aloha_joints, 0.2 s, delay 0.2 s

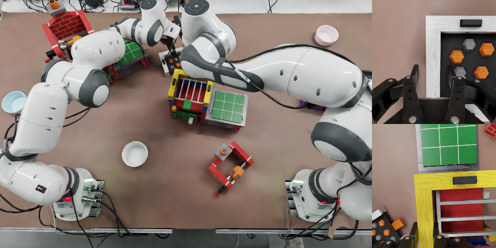R joints 65 26 -18 -89 8 114 148, 433 0 245, -1 -2 -100, -98 21 0, 23. L joints -26 62 -6 -61 -6 133 48, 707 102 38, 8 -24 -97, -95 -31 0, 48. Camera -68 31 1063, 32 0 -95, 1 -100 0
[-0.456, 1.091, -0.100, -1.058, -0.113, 2.327, 0.829, 0.55, 1.129, 0.462, -0.306, -1.551, 0.145, 1.981, 2.580, 0.26]

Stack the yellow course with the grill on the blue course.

[-0.456, 1.091, -0.100, -1.058, -0.113, 2.327, 0.829, 0.55, 1.131, 0.461, -0.305, -1.581, 0.148, 2.025, 2.574, 0.00]
